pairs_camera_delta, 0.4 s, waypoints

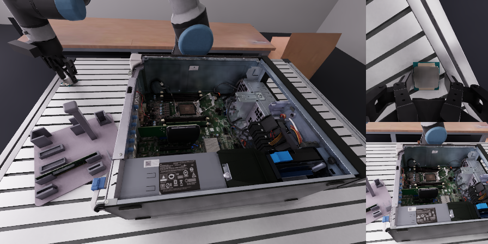R -472 -182 609, -7 63 78, -92 -34 19, 54. Camera 414, 7 -63 -78

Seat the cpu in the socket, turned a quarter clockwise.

position x=+3 y=+1 z=+1 rotation rx=+0.0 ry=-0.2 rz=-0.3 grip=-21
